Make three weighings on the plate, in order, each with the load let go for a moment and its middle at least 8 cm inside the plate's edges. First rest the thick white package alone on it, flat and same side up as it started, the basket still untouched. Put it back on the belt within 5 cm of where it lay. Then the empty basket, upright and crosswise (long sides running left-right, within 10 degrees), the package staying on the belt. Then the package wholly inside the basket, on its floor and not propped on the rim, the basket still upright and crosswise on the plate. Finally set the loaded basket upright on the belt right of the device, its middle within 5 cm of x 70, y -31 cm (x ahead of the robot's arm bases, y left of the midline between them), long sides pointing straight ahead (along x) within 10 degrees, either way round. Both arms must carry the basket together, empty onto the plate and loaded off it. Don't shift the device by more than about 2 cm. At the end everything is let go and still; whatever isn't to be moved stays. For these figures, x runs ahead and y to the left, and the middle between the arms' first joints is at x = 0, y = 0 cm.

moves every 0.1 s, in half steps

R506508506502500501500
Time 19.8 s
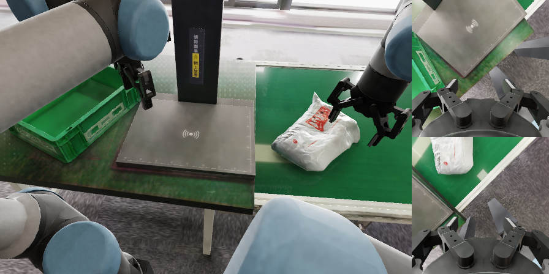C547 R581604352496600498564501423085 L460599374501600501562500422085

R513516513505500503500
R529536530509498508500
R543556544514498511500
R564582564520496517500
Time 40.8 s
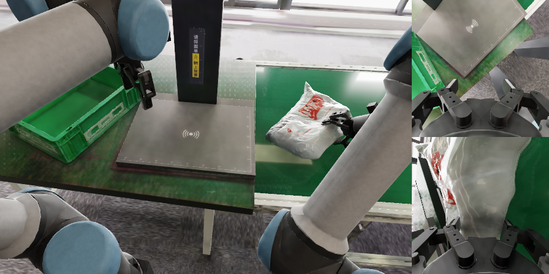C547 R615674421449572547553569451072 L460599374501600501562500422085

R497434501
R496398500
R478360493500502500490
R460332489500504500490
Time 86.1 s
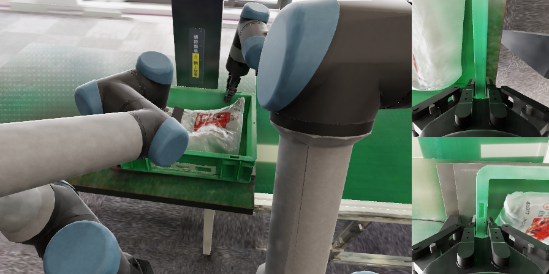C547 R521644432482598502487500401016 L456644370476597503487500401016

R501470498500500500485 L500468500500500500484
R503454499 L499454502
R503450502 L501452503
R503450502 L501452503
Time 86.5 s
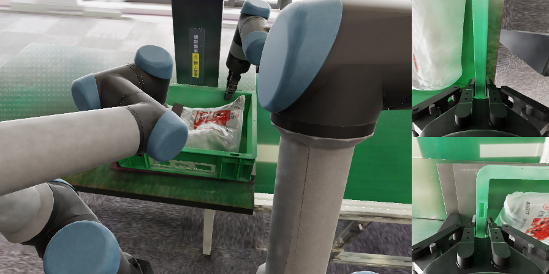C547 R520641432482598501488499401016 L456641369476597503487500401016

R503460502 L502464504
R503470502 L502474504
R503478502 L502484504
R502484504 L502490504
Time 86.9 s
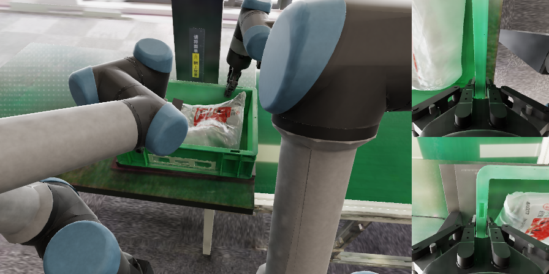C547 R521638432482598501488499401016 L456637369476597503487500401016

R502488504 L501492503
R501492503 L501494503
R501496503
hold
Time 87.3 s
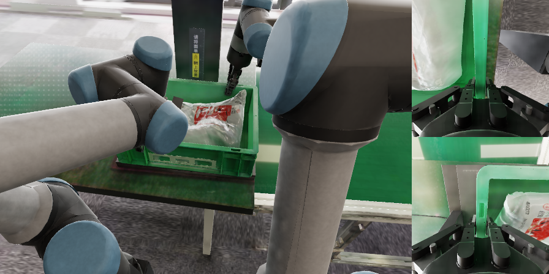C547 R521636432482598502487500401016 L456636370476597504487500401016

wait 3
R514502490500502500490 L511500493
R526502481 L520500487498502499490
R562498458498508499490 L548498473498506499490
R594498436498512499490 L572496460498510499490
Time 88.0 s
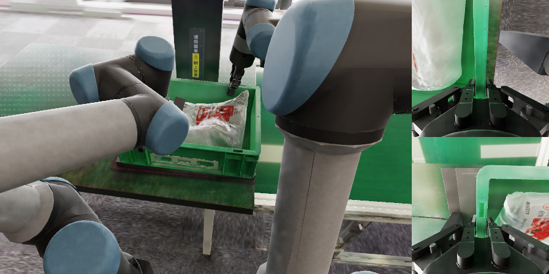C547 R524636430482598503486500401016 L459636369476597504486500401016

R639496415498518499490 L603494456499518502490
R675494398500524500490 L629492453499524502490
R704494394500530500490 L647490469499532502490
R722494394500536500490 L656492485499536502490
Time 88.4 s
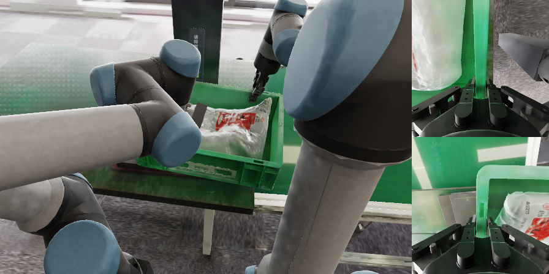C547 R543634420483598504477500403016 L473635364477597506477500403016

R731496407500542500490 L659492517500542500490
R736498417500548500490 L659496543500548500490
R734500436500552500490 L657498577500552500490
R729502450500556500490 L655500607500556500490
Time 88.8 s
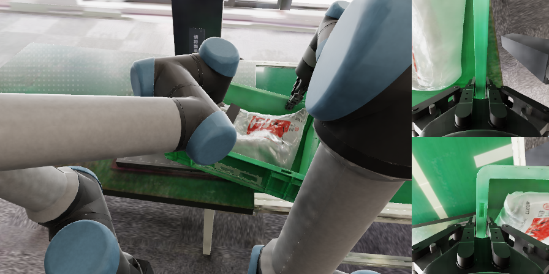C547 R571633410484598508459500409016 L491633369478597510459500409016

R720504466497558501490 L652502633499558502490
R711506476497560501490 L650502653499560502490
R699506483497560501490 L650504667499560502490
R690506487499562502490 L651506677500562500490
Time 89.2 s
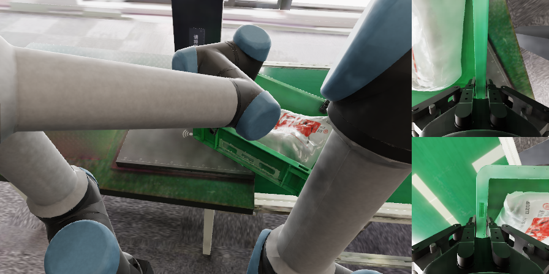C547 R597633407486598511438500421016 L510633386481597515438500421016

R679508490500562500490 L653508686500562500490
R668508492500564500490 L654508691500564500490
R655510494500564500490 L655510697500564500490
R642510495499566502490 L656510699500566500490
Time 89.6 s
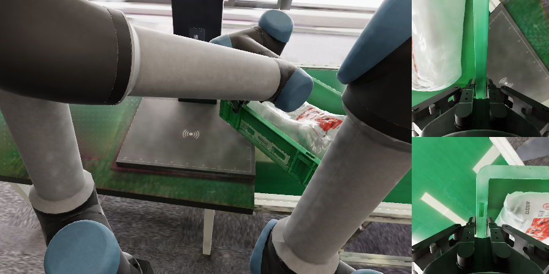C547 R618633406490599514420501440016 L528633409486597519420500440016

R630512496499566502490 L658510703500568500490
R617512498499568502490 L659512706500568500490
R600514502499568502490 L660514707500570500490
R589514504499570502490 L662514708500570500490
